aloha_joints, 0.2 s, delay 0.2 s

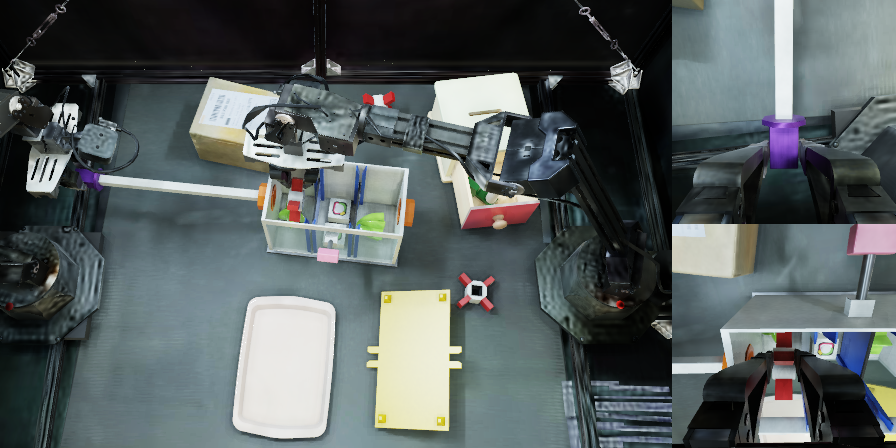R joints -17 35 -31 1 85 81, 143 35 127, 0 0 -100, -13 -99 0, 18. L joints 73 -31 54 -10 65 82, 161 392 108, -2 -17 -99, -99 11 1, 24. Camera -308 -24 1066, 37 0 -93, 0 -100 0
[1.271, -0.544, 0.945, -0.175, 1.139, 1.437, 0.38, -0.301, 0.611, -0.545, 0.012, 1.488, 1.410, 0.28]

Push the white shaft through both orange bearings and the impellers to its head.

[1.241, -0.543, 0.938, -0.171, 1.128, 1.416, 0.00, -0.301, 0.611, -0.545, 0.012, 1.489, 1.410, 0.00]
